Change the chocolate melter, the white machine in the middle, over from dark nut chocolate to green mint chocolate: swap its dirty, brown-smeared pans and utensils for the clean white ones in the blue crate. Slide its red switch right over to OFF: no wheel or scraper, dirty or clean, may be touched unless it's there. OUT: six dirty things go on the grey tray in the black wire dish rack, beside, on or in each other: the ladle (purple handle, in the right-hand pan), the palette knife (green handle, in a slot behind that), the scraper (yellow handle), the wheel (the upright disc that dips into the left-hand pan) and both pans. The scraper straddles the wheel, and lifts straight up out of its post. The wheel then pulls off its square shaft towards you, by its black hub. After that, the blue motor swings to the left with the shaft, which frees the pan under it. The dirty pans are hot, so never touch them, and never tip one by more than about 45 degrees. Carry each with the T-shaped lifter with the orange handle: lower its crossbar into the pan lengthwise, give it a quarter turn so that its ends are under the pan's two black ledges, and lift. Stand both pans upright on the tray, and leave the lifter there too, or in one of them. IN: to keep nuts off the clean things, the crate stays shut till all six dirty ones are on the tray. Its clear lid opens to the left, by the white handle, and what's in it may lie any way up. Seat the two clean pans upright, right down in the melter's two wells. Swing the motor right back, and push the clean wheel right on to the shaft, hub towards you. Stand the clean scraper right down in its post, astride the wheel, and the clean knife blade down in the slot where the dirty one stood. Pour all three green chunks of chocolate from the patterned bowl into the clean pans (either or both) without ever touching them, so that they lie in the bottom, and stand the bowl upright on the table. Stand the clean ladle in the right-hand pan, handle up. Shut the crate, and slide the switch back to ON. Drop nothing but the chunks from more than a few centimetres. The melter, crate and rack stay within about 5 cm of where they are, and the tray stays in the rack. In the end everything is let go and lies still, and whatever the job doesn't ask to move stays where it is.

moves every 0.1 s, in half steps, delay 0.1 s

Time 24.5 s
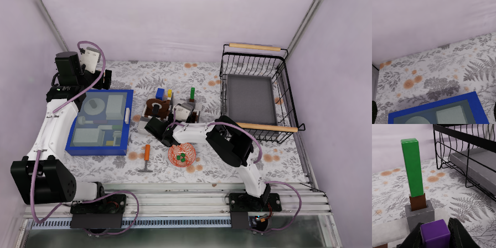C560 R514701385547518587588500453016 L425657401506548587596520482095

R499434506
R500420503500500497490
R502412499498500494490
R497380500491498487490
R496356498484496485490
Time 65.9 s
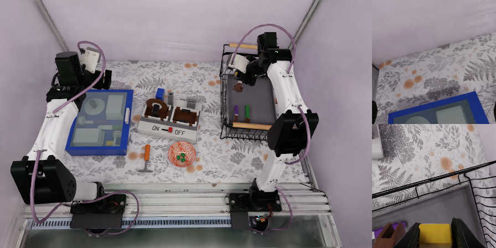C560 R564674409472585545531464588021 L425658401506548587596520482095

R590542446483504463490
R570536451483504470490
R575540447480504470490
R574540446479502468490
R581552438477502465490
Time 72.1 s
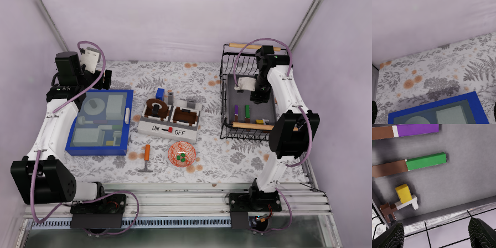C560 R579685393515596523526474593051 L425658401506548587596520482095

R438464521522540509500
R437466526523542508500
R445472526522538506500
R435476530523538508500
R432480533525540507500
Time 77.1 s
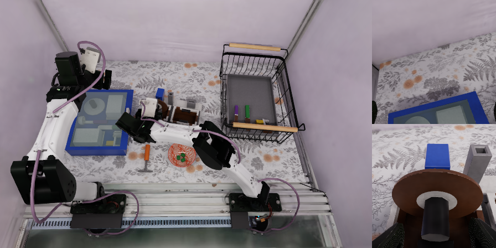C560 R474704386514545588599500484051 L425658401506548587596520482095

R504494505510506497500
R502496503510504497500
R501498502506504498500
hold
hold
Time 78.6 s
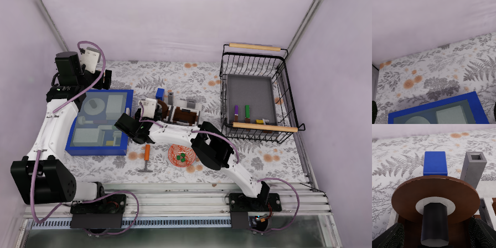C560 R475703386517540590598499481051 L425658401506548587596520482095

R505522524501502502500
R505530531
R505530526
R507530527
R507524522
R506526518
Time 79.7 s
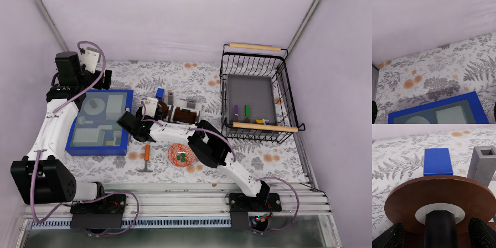C560 R475709392519539590598501479051 L425658401506548587596520482095

R507518510
R506514505
R506514505
R506514505
R507514502
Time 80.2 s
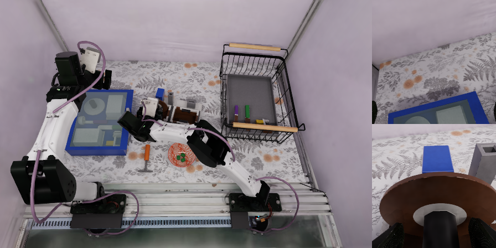C560 R475710393518539590598501479051 L425658401506548587596520482095

R507514502
R506510501
R500506500
hold
hold
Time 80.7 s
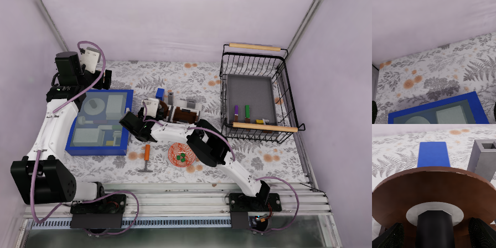C560 R476711393519539590598499479051 L425658401506548587596520482095

hold
R499500498498498501465
R499500498498498501465
R500500500498498501476
R500500500498500501491
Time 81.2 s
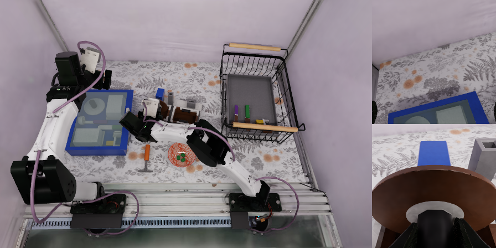C560 R476711393519539590598500480026 L425658401506548587596520482095

R499500498498500501491
R499498498498500501491
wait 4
R496498488
R493498480
R494498475498498501490
R494498475
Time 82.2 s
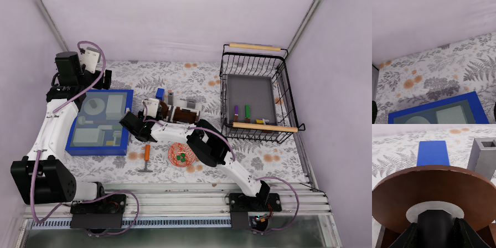C560 R476711393519539590598502478026 L425658401506548587596520482095

R491498472
R491498464
R490498460
R490498460498496497490
R491498464498496497490
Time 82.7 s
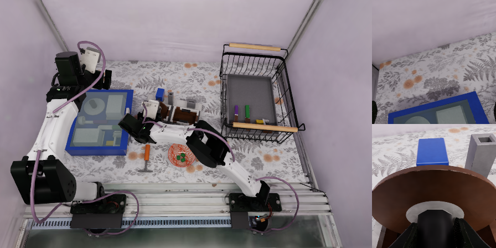C560 R476711390520538590598502478026 L425658401506548587596520482095

R494498472498496497490
R493496478
R498494487
R501484494
R499480496507502502490
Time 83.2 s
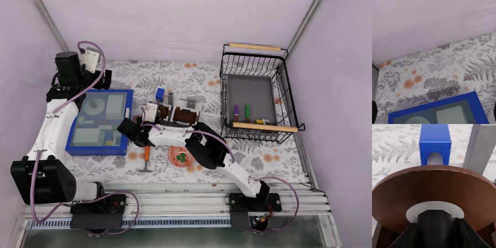C560 R475714387518542589598498481026 L425658401506548587596520482095

R500478497507502502490
R500478497507502502490
R500480497506502501490
R499480498506502501490
R498480501
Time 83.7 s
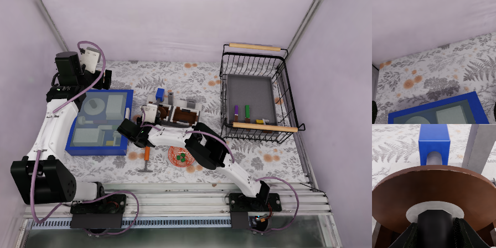C560 R475714386518542589598499481026 L425658401506548587596520482095

R501480504
R504480505
R504482505
R502482506
R501486504
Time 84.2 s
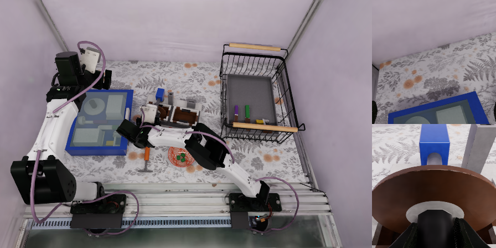C560 R475713386519540590598498480026 L425658401506548587596520482095

R499492506
R498496504
R498498504
R498498504
R498498504
hold
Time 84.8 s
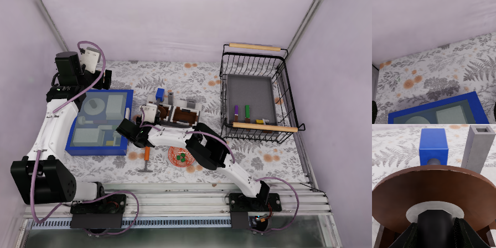C560 R475711386519540590598499480026 L425658401506548587596520482095

hold
hold
hold
hold
R502480499 L500500500500500500460
R502456499 L500500500500500500460
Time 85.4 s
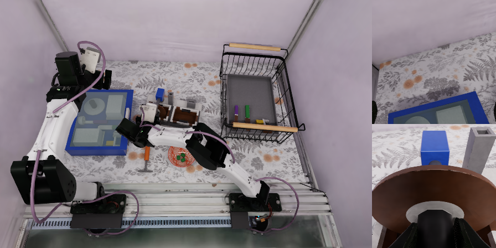C560 R475711386519540590598499480026 L425658401506548587596520482082

R506432491498498497490 L500500500500500500465
R507410482498498494490 L500500500500500500491
R517400485495500494490 L500500500500500500494
R523400491495500494490
R528410491494502492490
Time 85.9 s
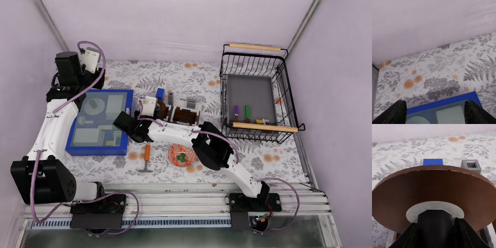C560 R475695386519540590598500479026 L425658401506548587596520482048

R543424501491502487490
R553430511487502485490
R561436515484500485490
R551456515485500486490
R552466517481498487490 L514502505493502498500
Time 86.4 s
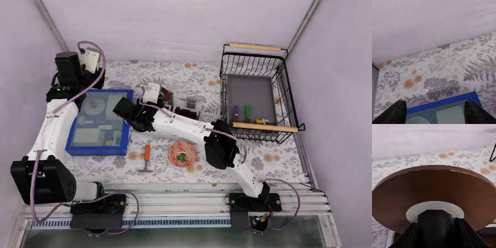C560 R484679389524541588597496476026 L425658401506548587596520482048

R553474518475496486490 L528502507488502494500
R561478522469494485490 L538504512482504493500
R545486514473494487490 L532504509485502493500
R554488520473494490490 L539518513480502493500
R559492519470494490490 L548530514474500492500
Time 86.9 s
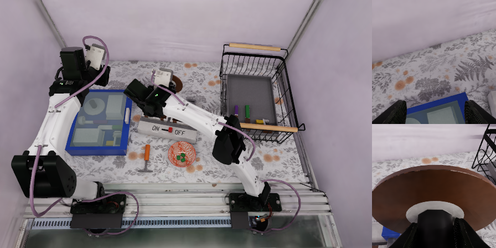C560 R495671395529547584596489473026 L430657403510553584596516478048

R567496523466494488490 L567534523471502491500
R548500514471492491490 L555530517477500492500
R553502515471492491490 L552536509475500493500
R559510513468492491490 L549538506476498495500
R567512517464492492490 L563540511474500495500
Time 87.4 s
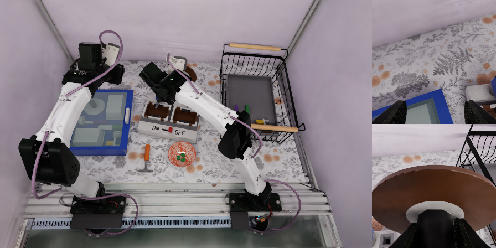C560 R508668401533555577594481473026 L442663406516563576596509472048

R548514512471492494490 L552536509478498497500
R555514514469492495490 L554542503476498498500
R557518510468492496490 L552544499477498499500
R564520513464490499490 L562544499476498501500
R545516507470490500490 L548538502480498500500
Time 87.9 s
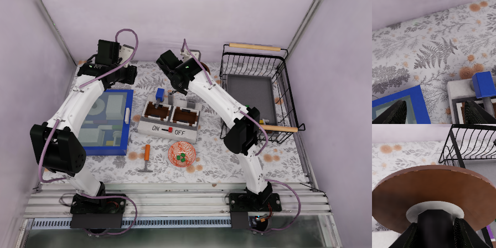C560 R522669405537564568593473475026 L455670408520571567595504469048

R553516508470490502490 L550542498478498501500
R554518505470490502490 L548546492478498501500
R564524505465490503490 L558548492477498502500
R543522501471488504490 L547542493481498504500
R551524502469490505490 L551546488479498505500
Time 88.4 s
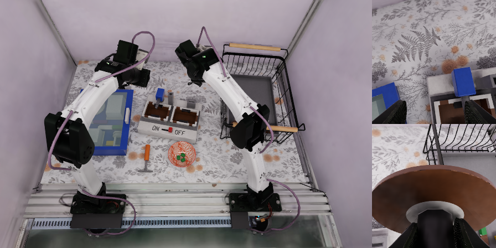C560 R537670409539572557592469477026 L468677408522579558594500465048

R552526499469488508490 L549548486479498505500
R559528499465488510490 L555552484479498505500
R540526498473488510490 L543544488482498506500
R549528496471488511490 L543550481482498509500
R550532493471488514490 L542550479482496509500
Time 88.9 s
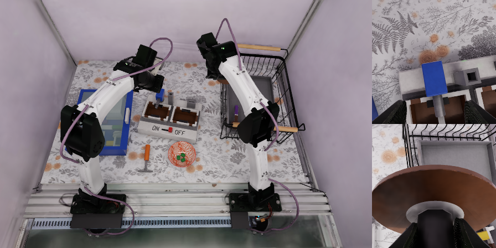C560 R553672411539580546592467479026 L479686405522584549593498462048

R556538491466486515490 L549556476480498510500
R537536490471486514490 L539548479484498509500
R545542490471488514490 L535556477484498509500
R543546488471486519490 L525558477485496511500
R549552486468486521490 L528566477485496511500
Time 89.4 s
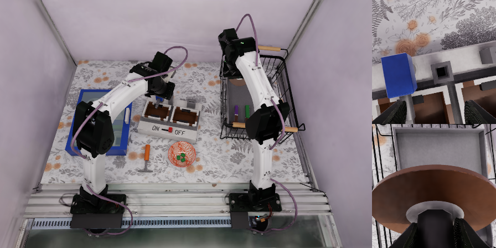C560 R566675411535586537594469484026 L489694402520588542592497461048

R534548485471486519490 L519560481487496512500
R541552485473488520490 L509546486490496510500
R539558482471486524490 L498526491493496508500
R543568481469486528490 L489512495496494505500
R528558484475486526490 L489512495496496505500
